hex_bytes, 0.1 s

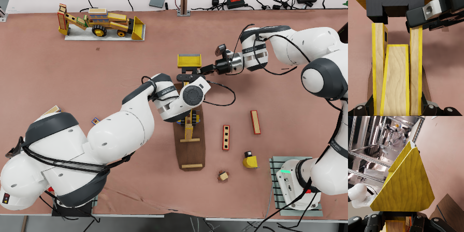R 78 925 526, -97 11 -22, 2 94 35, 41. L 49 960 414, 1 92 39, 100 0 -4, 68. Camera 1057, -2 95 31, 100 3 0

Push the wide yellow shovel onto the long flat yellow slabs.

7FB8017FD800800800FDE800800800800800800ADD
